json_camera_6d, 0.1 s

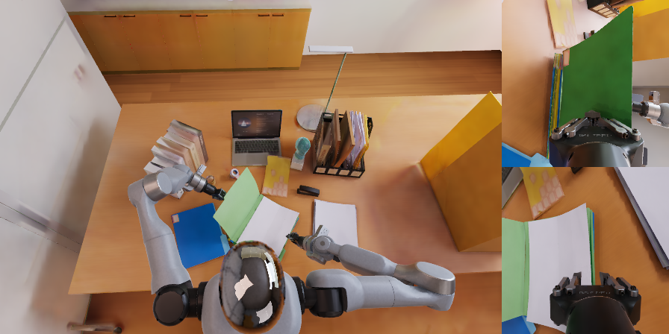R 193 354 1304, -32 13 94, 75 65 17, 35. L -76 176 1294, 83 48 29, 45 -26 -85, 0. Camera 1361, 1 -53 -85
{"right": {"position": [0.193, 0.354, 1.304], "rotation": [0.583, -0.752, 0.306, 0.746, 0.646, 0.166], "gripper": 0.035}, "left": {"position": [-0.076, 0.176, 1.294], "rotation": [0.335, -0.839, 0.430, 0.451, -0.258, -0.855], "gripper": 0.000}}

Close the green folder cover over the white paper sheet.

{"right": {"position": [0.190, 0.329, 1.269], "rotation": [0.592, -0.749, 0.299, 0.715, 0.659, 0.235], "gripper": 0.045}, "left": {"position": [-0.076, 0.176, 1.294], "rotation": [0.335, -0.839, 0.429, 0.450, -0.258, -0.855], "gripper": 0.000}}
